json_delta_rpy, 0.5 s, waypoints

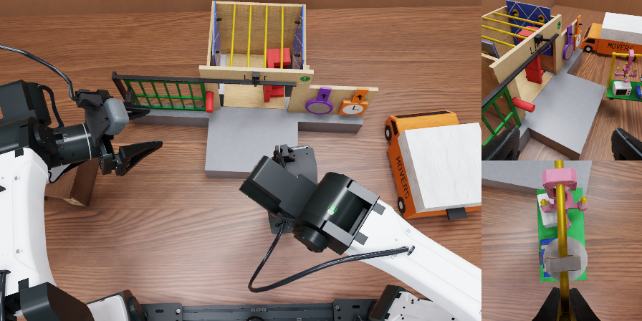R 193 -64 199, 32 -1 -95, 11 -99 5, 7. L 310 182 266, 35 -87 -34, -93 -38 1, 60. Camera 32 31 893, 33 0 -94, -2 -100 0

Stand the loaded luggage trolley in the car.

{"right": {"position": {"x": 38.0, "y": 52.0, "z": 18.8}, "rotation": {"roll": 2.3, "pitch": -4.0, "yaw": -5.9}, "grip": 0.00}, "left": {"position": {"x": 0.4, "y": 0.1, "z": -0.8}, "rotation": {"roll": 0.3, "pitch": -0.2, "yaw": -0.1}}}
